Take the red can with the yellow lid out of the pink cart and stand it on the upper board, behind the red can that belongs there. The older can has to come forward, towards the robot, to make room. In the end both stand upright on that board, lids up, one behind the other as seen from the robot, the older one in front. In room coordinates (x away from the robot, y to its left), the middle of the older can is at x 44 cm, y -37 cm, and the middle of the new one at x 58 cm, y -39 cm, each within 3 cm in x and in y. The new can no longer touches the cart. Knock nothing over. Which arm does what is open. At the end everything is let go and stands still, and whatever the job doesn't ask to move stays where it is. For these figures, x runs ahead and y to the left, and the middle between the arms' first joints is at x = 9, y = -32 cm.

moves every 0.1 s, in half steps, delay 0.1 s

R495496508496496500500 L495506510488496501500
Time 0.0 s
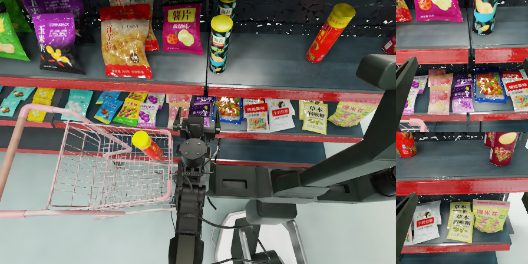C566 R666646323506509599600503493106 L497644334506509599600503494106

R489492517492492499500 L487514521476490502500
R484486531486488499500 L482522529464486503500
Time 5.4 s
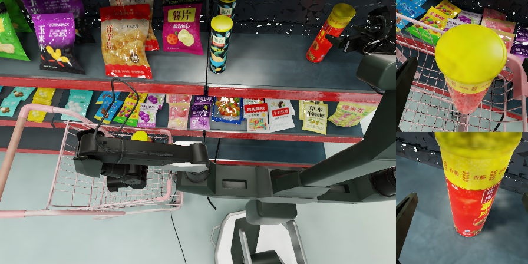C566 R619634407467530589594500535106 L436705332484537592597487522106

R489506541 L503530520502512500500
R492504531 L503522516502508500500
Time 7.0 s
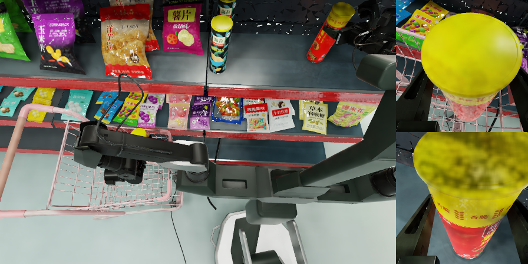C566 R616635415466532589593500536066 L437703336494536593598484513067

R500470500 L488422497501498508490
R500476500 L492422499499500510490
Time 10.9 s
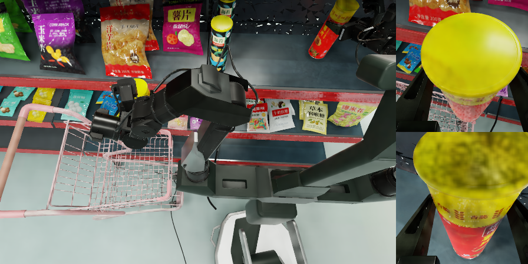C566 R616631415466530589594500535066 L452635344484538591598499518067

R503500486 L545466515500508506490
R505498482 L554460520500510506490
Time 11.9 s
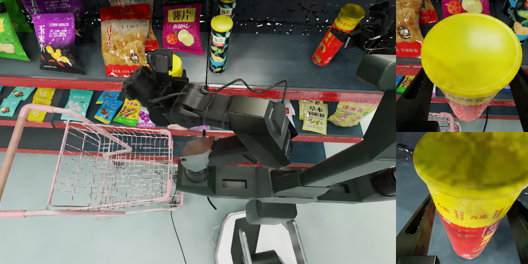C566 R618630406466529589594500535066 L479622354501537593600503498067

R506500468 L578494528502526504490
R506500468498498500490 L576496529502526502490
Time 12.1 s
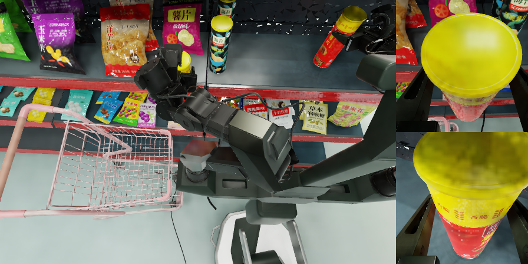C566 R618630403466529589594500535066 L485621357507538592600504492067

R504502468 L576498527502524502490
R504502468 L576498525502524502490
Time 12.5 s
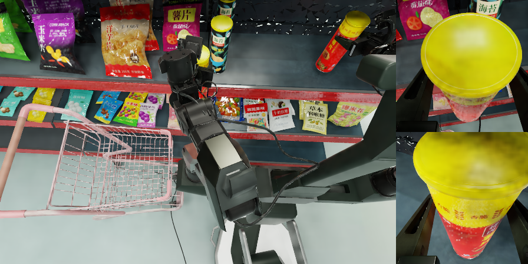C566 R619630398466530589593500536066 L499620362518537591597505478067

R504500468 L580502524498522500490
R504502468 L582504524498524500490
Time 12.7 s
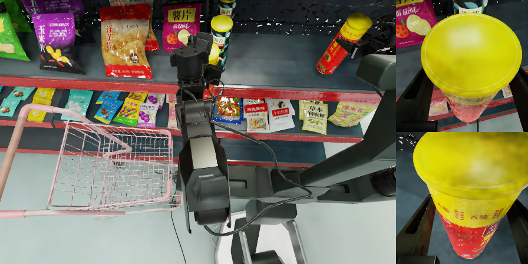C566 R620630395465530589593500537066 L505620364524537590596505472067

R502502468498498500490 L582502522500522500490
R500502468498496500490 L580500522500520500490
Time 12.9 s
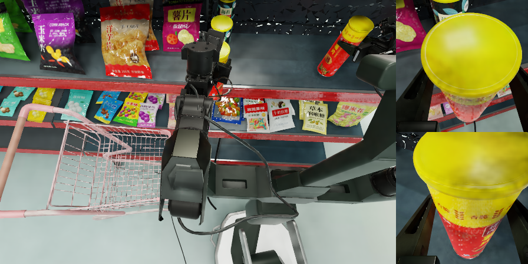C566 R620630392464530589593500538066 L513620366530537588594505466067

R500500470 L582502520500520500490
R500502472498496500490 L578502520500518500490
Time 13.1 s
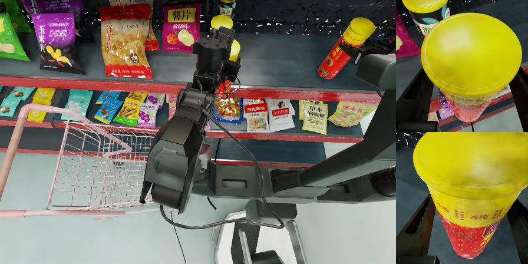C566 R620630389463530588592500538066 L520620368536537586591505460067

R500504476 L580504518498518500490
R500504478500496500490 L578502518498516500490
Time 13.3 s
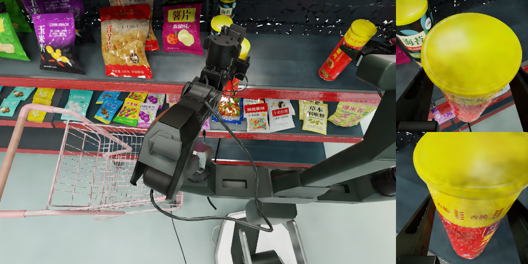C566 R620630387462530588592501539066 L527621369541537583589505454067

R499504482 L578502520500516500490
R499502484 L578502520500514500490
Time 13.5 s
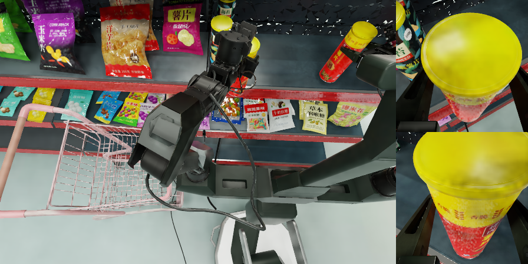C566 R620630386462530587592501540066 L535621371546537581586505449067

R499502490 L578504522500514500490
R500502494 L578504522500514500490
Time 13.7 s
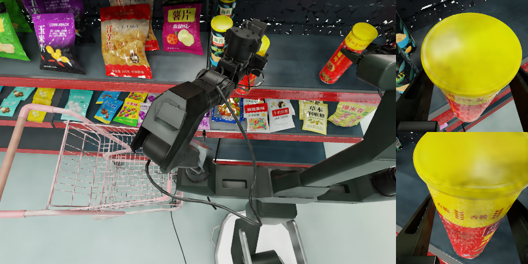C566 R620630384461530587591501541066 L542621373550537579583505445067

L576506527500512500490
L576506529500512500490
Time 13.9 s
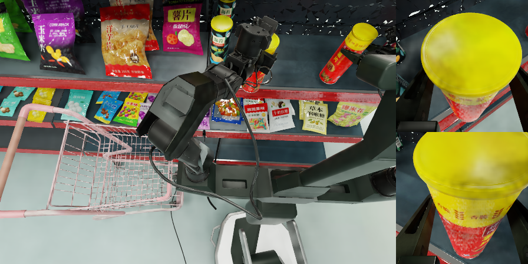C566 R620630384461529587591501541066 L549621374554537576581505441067

L574506531500510500490
L573506533500510500490
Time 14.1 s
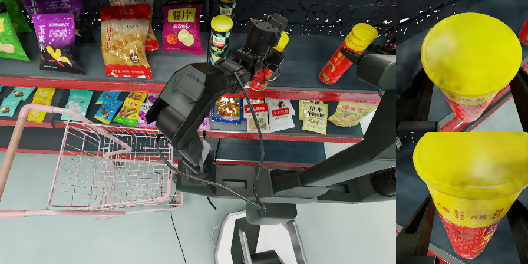C566 R620630384461530587591501541066 L556621377557537574578505438067

L571506537500510502490
L571506539498508502490
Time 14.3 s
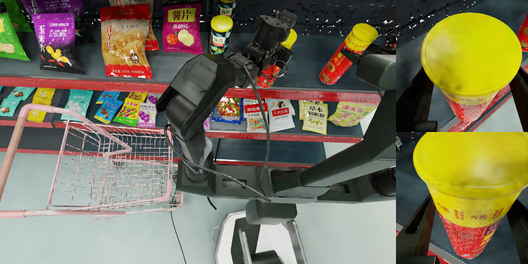C566 R620630384461530587591501541066 L562621380559537572576504435067

L569506541500506500490
L567508543500506500490
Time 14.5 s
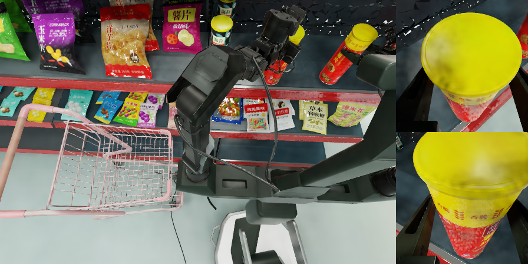C566 R620630384461530587591501541066 L568621384561537570574505433067

L566510547500506500490
L564508552
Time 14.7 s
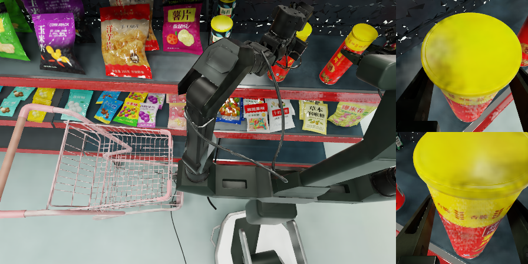C566 R620630384461530587591501541066 L575622388562537569573504432067

L560510554500502502490
L558510554
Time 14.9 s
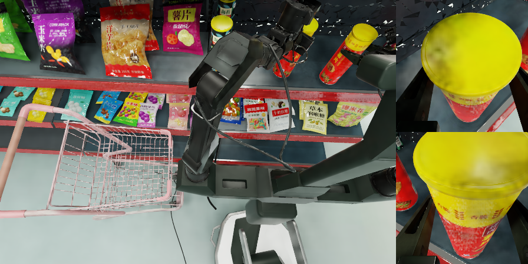C566 R620630384461530587591501541066 L580622392563537568572504431067

L556510556500502502490
L556510556
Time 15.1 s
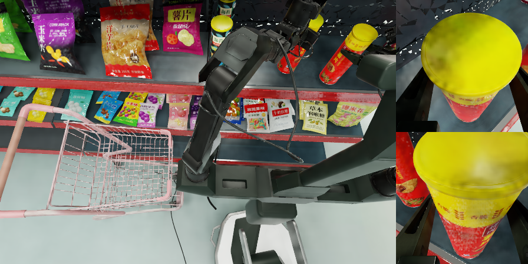C566 R620630384461530587591501541066 L585622397563537568572505431067

L556510558
L554510558500502500490
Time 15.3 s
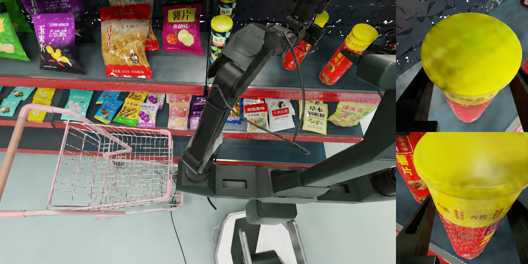C566 R620630384461530587591501541066 L591623402564537567571505430067

L554512558
L548512555
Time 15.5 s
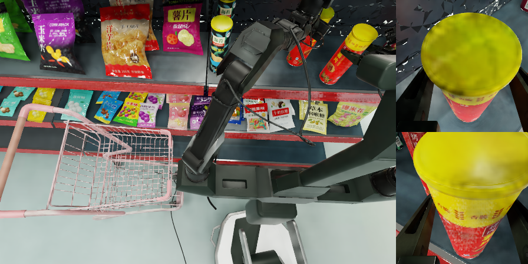C566 R620630384461530587591501541066 L596623407565537566570504429067

L533510540
L524512532
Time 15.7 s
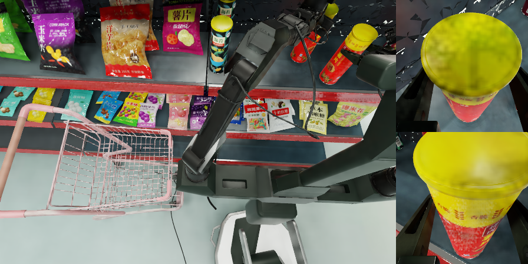C566 R620630384461530587591501541066 L601624412565537566570504429067

L522510528
L520510529
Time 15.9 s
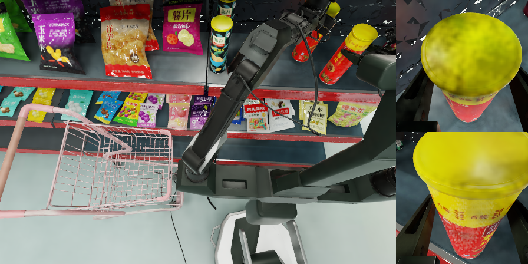C566 R620630384461530587591501541066 L603625414565537566570504429067

L514510521
L509512517
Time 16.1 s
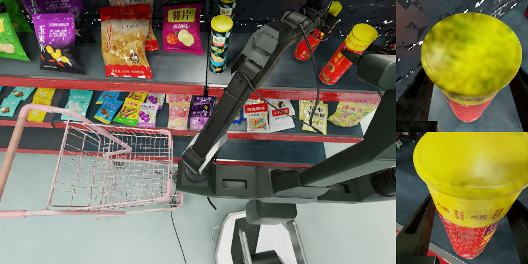C566 R620630384461530587591501541066 L605626416565537566570504429067

L505512514
L503512512
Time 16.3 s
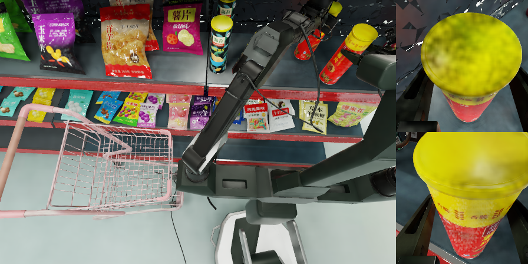C566 R620630384461530587591501541066 L606627417565537566570504429067

L501508508
L500508506
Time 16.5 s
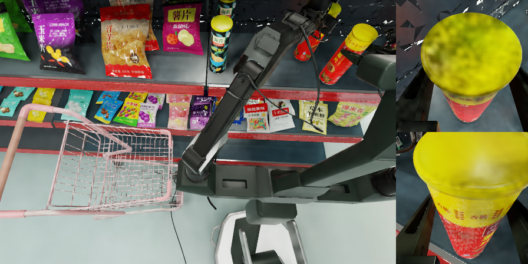C566 R620630384461530587591501541066 L606628418565538566570504429067

L500508506
L498512506
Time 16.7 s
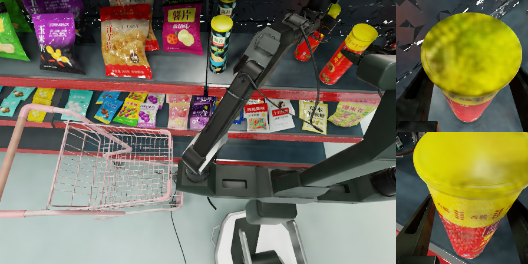C566 R620630384461530587591501541066 L607629418565537566570504429067

L498508504
L496506504
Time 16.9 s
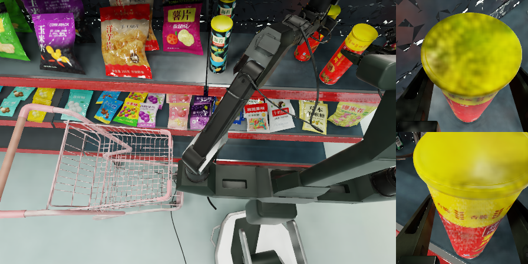C566 R620630384461530587591501541066 L607630418565537566570504429067

L496506504
L496504504
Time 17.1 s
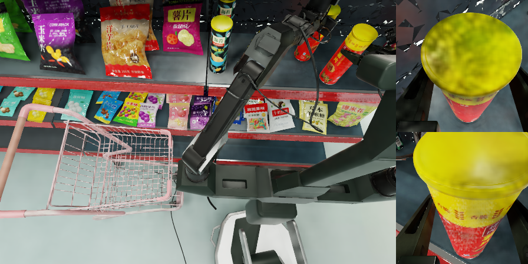C566 R620630384461530587591501541066 L607630418565536566570504429067

L496504504
L496504504
L496504502
L498504502
hold
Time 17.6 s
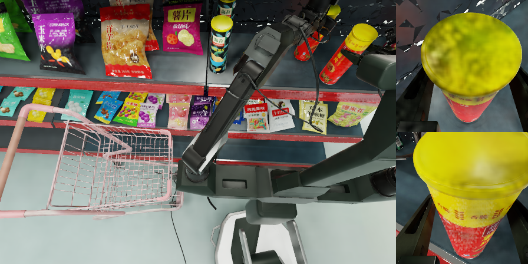C566 R620630384461530587591501541066 L607630418565536567570504429067

hold
L500504500498500502540
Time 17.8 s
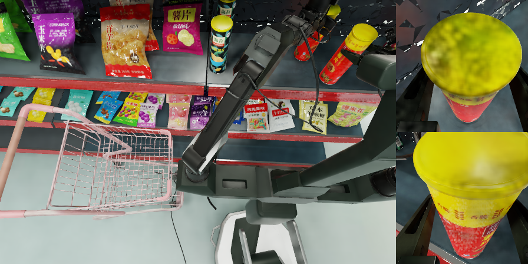C566 R620630384461530587591501541066 L607630418565536567570504429067

L498502500498500502540
L500500500500500500534
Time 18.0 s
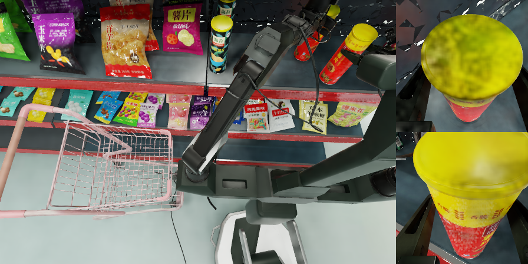C566 R620630384461530587591501541066 L607629418565536567570504429082

L500502500500500500514
hold
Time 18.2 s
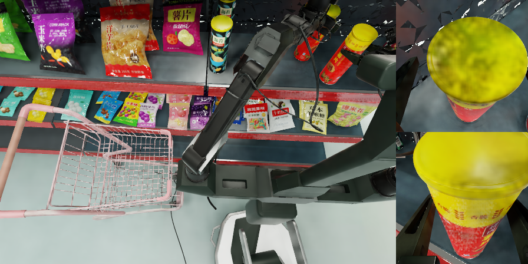C566 R620630384461530587591501541066 L607629419565536567570504429104

hold
hold
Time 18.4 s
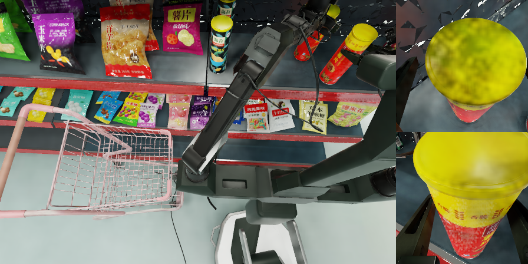C566 R620630384461530587591501541066 L607629419565536567570504429105

hold
L487500483
L472496470
L459488455
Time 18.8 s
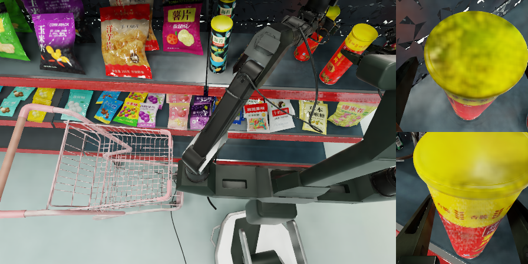C566 R620630384461530587591501541066 L605631417565537566570504429105

L452476449
L450476445
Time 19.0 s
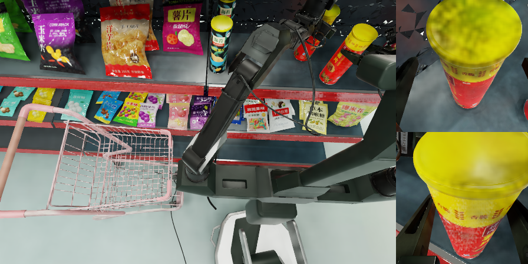C566 R620630384461530587591501541066 L601630413565538566570504429105

L450478445
L450478447
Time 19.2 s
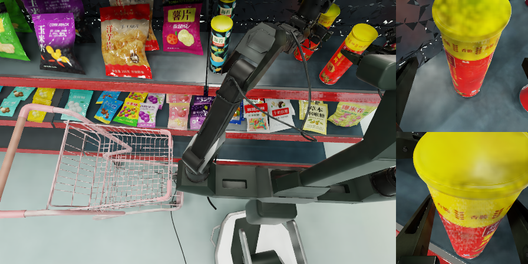C566 R620630384461530587591501541066 L597629408565537566570505429105

L450476447
R486500501498494500490 L450474447
